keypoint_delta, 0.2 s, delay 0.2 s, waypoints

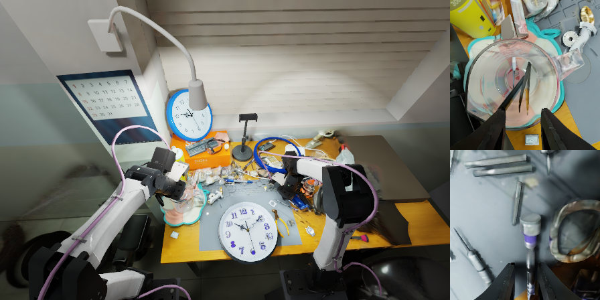R 280 810 407, 1 100 -3, 75 1 66, 16. L -177 650 354, 14 92 36, 93 0 -37, 27. Camera 822, 0 76 65, 100 0 0

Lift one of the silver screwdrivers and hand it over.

R501503501510500513486500491 L500500499504500499496500503
